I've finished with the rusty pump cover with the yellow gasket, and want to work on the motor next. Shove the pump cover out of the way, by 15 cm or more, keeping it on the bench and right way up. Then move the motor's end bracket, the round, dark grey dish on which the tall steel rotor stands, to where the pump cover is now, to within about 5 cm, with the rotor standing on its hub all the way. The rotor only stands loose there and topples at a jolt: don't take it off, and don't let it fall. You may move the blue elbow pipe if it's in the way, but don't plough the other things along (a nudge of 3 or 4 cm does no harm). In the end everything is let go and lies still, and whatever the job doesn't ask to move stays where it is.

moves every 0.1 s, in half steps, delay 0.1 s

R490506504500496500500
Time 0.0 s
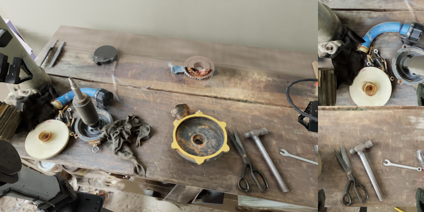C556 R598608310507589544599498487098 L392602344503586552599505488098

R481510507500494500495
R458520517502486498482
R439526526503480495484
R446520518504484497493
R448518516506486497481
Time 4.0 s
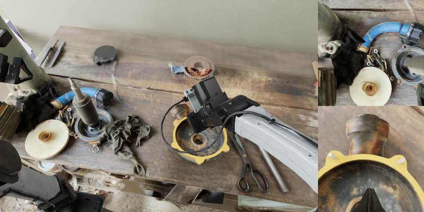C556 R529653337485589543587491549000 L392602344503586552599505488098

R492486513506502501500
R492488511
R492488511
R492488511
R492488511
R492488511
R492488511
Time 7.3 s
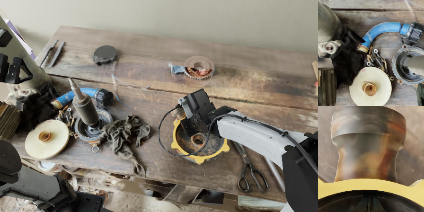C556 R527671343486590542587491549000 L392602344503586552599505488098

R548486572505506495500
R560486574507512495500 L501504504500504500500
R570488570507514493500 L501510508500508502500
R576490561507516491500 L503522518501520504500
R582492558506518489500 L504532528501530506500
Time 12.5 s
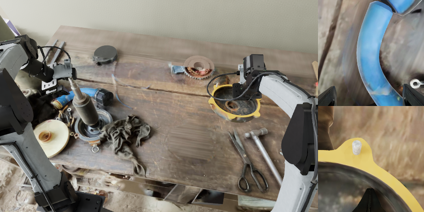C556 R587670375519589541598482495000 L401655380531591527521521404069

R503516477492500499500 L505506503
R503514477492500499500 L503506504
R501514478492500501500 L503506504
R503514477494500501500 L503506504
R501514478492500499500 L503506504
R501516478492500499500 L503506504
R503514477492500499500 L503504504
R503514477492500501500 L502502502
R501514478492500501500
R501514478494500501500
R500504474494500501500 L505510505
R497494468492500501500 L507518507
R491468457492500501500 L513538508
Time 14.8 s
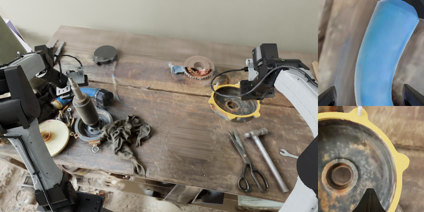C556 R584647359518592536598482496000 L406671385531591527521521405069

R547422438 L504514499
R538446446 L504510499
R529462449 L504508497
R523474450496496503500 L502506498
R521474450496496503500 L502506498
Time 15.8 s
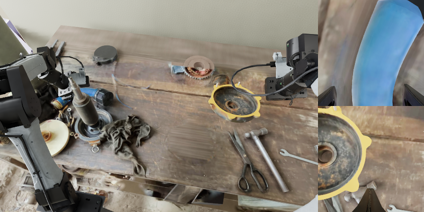C556 R595632348520590538598481494000 L406673385531591527521521405069

R509484468 L502504498
R509482466 L500504498
R511480468 L502504498
R508484470 L502504498
R504486475 L502504498
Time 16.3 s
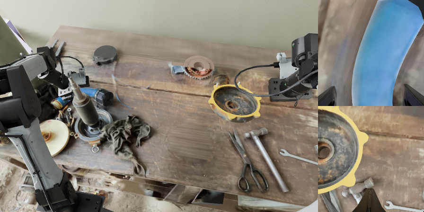C556 R596630346520590538598481494000 L406673385531591527521521405069

R501488478 L502504498
R501490480 L502504498
R501490480 L500504498
R501490480 L500504498
R501490480
R501490480
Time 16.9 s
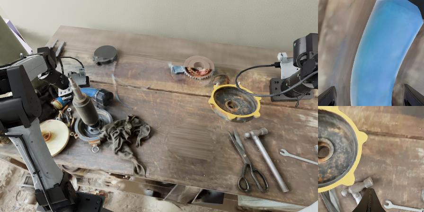C556 R596630345520590538598481494000 L406673385531591527521521404069

R501492484
R502500488
R501510492
R499514492
R499514492
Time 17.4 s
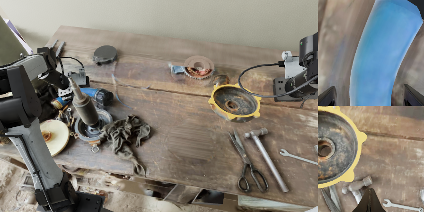C556 R596627344519590540598481495000 L406673385531591526521520404069

R499514494
R499512494
R501512494
R499512494
R499512494
R501512494
R501512494 L500500500500500500460
R501512494 L500500500500500500460
R499512494 L500500500500500500481
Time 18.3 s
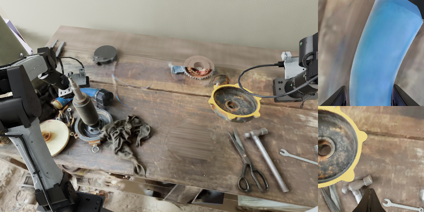C556 R596628344519590539598481495000 L406673385531591526521520404036

R501512494 L500498502502500500493
R499508496 L500498502502500500493
R499506496 L500498502502500500493
R499506496 L501494506
R499506496 L504490512502498500490
R499506496 L506478523502494500490
R500506498 L508468537502490500490
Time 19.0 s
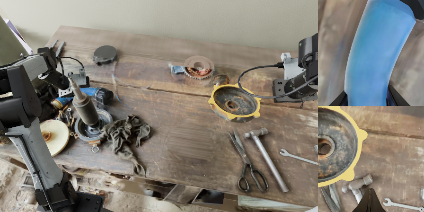C556 R596628344519590538598482495000 L406673385531591526522520405036

R500504498 L508460549502484500490
L503452556504478499490
L492454556506468499490
L482460551506462501490
L477468548504454499504
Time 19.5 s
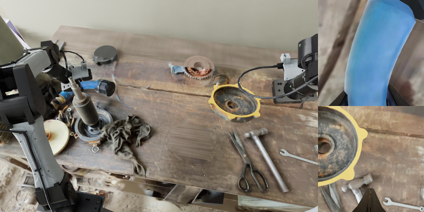C556 R596629343519591538598482495000 L406671392527592529535519408036

L474468553504450501500
L474466555506452501490
L476464552508454501490
L477464550508458501490
L479466546508462501490
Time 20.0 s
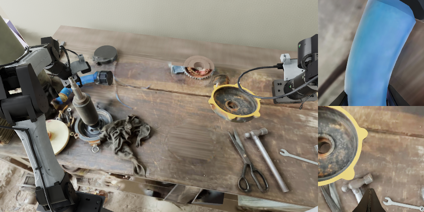C556 R596629343519591538598482495000 L402671398517593533559518421036

L484478539508470501490
L489488532509478503490
L492490528509486503504
L497490521506492501500
L498492514506496501490
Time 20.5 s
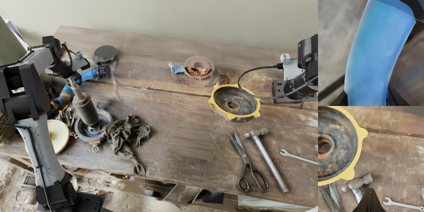C556 R596629343519591538598482495000 L400673401512592536569519430036

L500496514506498501490
L500500510
L501504504
L503510504
L502508502
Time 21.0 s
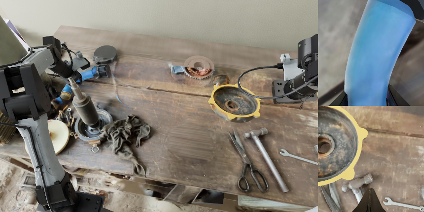C556 R596629343519591538598482495000 L399673403512591539569521431036

L500508500
L500506500
L500506500
L502506500
L502506500
L500506500
L500508500
L502508500
L500506500
L500506500
L502506500
L500506500
L500508500498498502531
L500508500498498502532
L502504500498500500518
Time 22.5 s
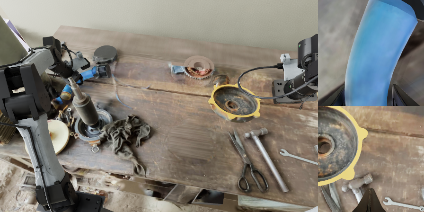C556 R596629343519591538598482495000 L399674403511591539569521431066

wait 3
L501492496
L499482492
L497450482500498500500
L496422472502496502500
L495380468506486501500
L496344472514476502500
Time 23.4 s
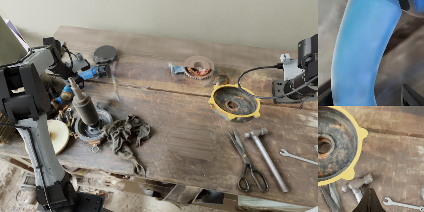C556 R596629343519591538598482495000 L400671398512593534570516431066

L499328478521462503495
L505332479521454503495
L512350474516448500494
L514358474516446500500
L509352480520442499495
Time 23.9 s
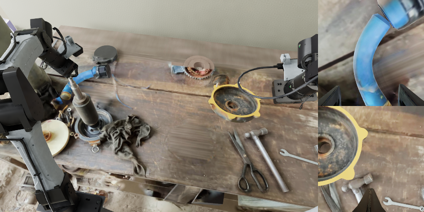C556 R596629343519591538598482495000 L403646392502591541585520451058

L505338483524442500500
L509334482527440502495
L513340480527440504500
L531364475525440504495
L542386471525440506500
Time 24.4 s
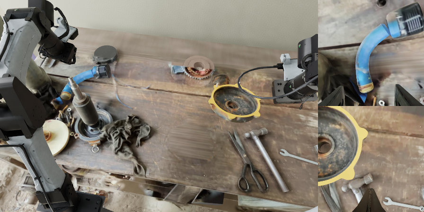C556 R596629343519591538598482495000 L412624388486588545596523484050

L527414478521452505500
L529432477521454507500
L538444474521454507500
L544450469519456507500
L553462463519458507494
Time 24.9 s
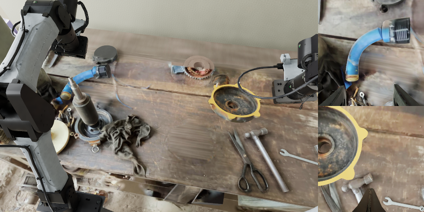C556 R596629343519591538598482495000 L424621385475586544596526505049

L547474462519454507494
L546484458518454509500
L542498457519452507500
L536510458519450507500
L526514458517452507500
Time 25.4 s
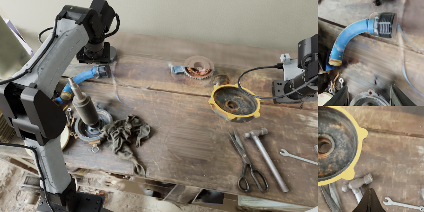C556 R596629343519591538598482495000 L439626377462583540592530526044

L520518458519452507500
L516532457519452507500
L512538458519456507500
L510540458519456507500
L510542458521456507500
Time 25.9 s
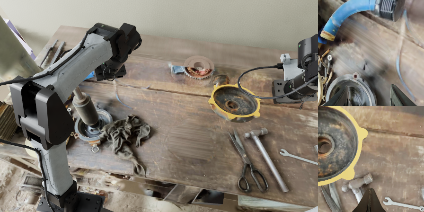C556 R596629343519591538598482495000 L447636368450580534582531548044

L510542462521458507500
L512550460519458507500
L512554460519458507500
L507542469517464507500
L504540471515466508500
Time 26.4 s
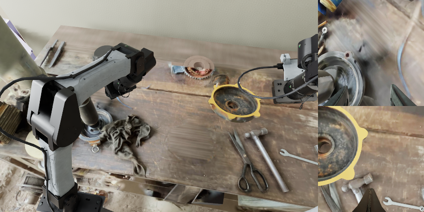C556 R596629343519591538598482495000 L454649359441576526566528569044

L500538472515468508500
L495526481511476508500
L490520485507482509500
L484518490505486509500
L480518491500490510500
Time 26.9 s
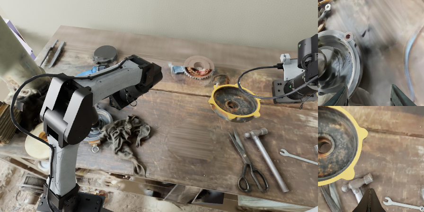C556 R596629343519591538598482495000 L455656355437575520556527578044

L478520491498494510500
L477516495496496511500
L475512498496496511500
L478508501497498509500
L476504502497498509500
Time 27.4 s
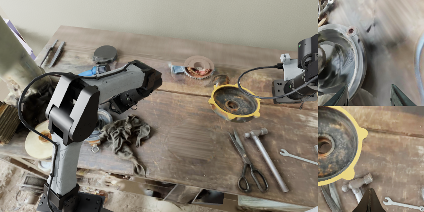C556 R596629343519591538598482495000 L454661354433573516554532578044

L474504502497498509500
L472504504495498509500
L472506504495500509500
L473504506495500507500
L477500506495502507500
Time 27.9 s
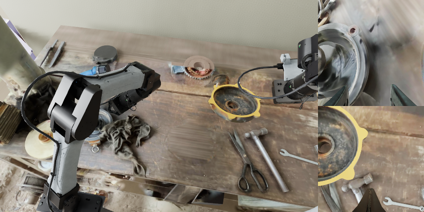C556 R596629343519591538598482495000 L452663353432572513552535578044

L481498505497502507500
L484496504499502506500
L484496504
L484496504
L484496504
L484494504
L485494506
L487494506
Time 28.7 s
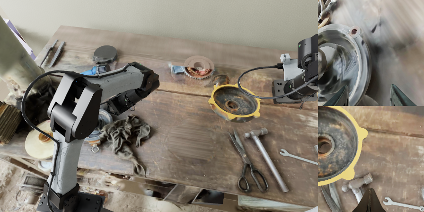C556 R596629343519591538598482495000 L451663353431572512552536578044

L489494506
L489494506
L489494506
L489494506
L489494506
L489494506
L492496503
L496498501
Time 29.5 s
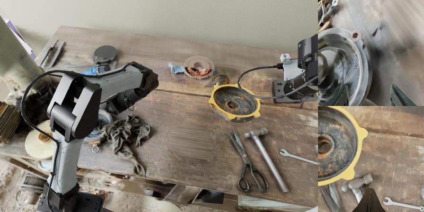C556 R596629343519591538598482495000 L449663354430571513551537577044

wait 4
L496504499496500501500
L491512495494500501500
L481524493490500502500
L476534492488500504500
L483528495490500502500
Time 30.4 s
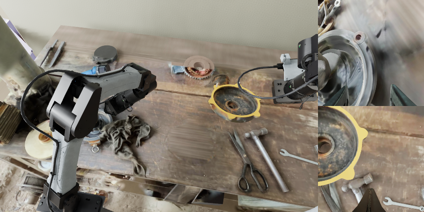C556 R596629343519591538598482495000 L446665353429570510551541576044

L485524496492500501500
L486520498
L486520498496500499500
L488516500
L490514502
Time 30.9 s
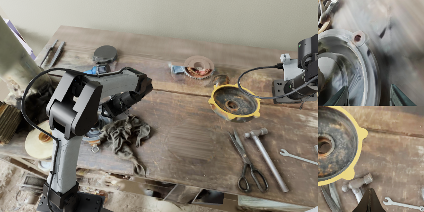C556 R596629343519591538598482495000 L443670352428569507550544574044

L490514502496500501500
L490512500
L490512502
L490512502
L494508501
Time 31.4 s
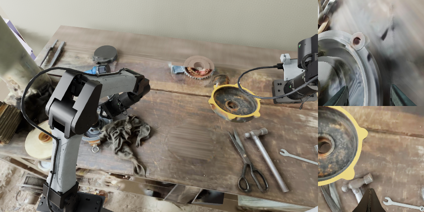C556 R596629343519591538598482495000 L441672353429570507551544574044

L496504499
L496504499
L496504499
L498504498
L498504498
L496504499
L498502498
L498502498
L496504499
L496504499
L498502498
L498502498
L498504498498500500460
L498504498498500500460
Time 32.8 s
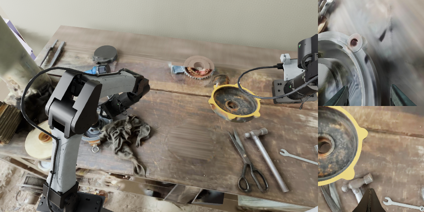C556 R596629343519591538598482495000 L441672353429570507551545574021

L498502498500500500480
L498504498500498500480
L498502498500498500480
L497488517
L495472533
L493464546
L490454554
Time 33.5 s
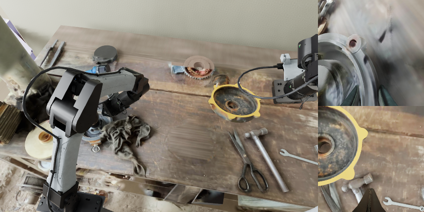C556 R596629343519591538598482495000 L441672354429570503550547572020

L492452552508502501490
L492450552512504502490
L490448554511510504490
L489444560513512504490
L490444564513514506490
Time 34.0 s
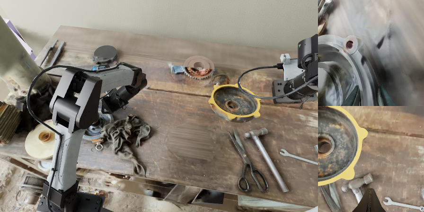C556 R596629343519591538598482495000 L440672356431572498547548574019

L490444566513518506490
L491444570513520508490
L493444572514522510490
L493444574514524510490
L493442574514526510490
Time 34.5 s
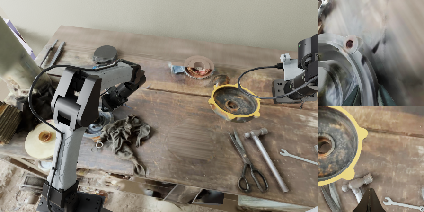C556 R596629343519591538598482495000 L440672359432573497547547574019

L495442572514526512490
L495442572514528512490
L497442573514528512490
L497442573514528512490
L499442575514528512490
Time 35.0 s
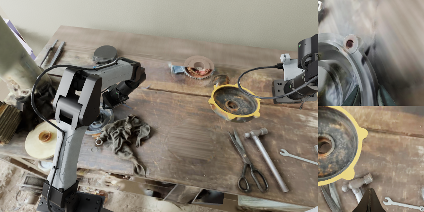C556 R596629343519591538598482495000 L441672362433574498550547572019

L501440573516528514490
L503442572516528514490
L505442570516528514490
L507442572516528514490
L511442571516528514490
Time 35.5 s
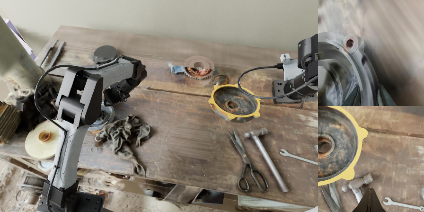C556 R596629343519591538598482495000 L442672366433574501554548570019

L513442571518528513490
L515442569518528513490
L518442566518530513490
L523442567518530513490
L527444567518530513490
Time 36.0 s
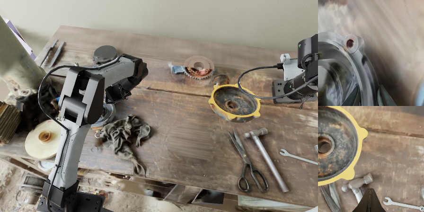C556 R596629343519591538598482495000 L443672369433574503557548567019

L531444566518530511490
L534444564520532511490
L538444561520532511490
L542444560520530511490
L546446560520530511490
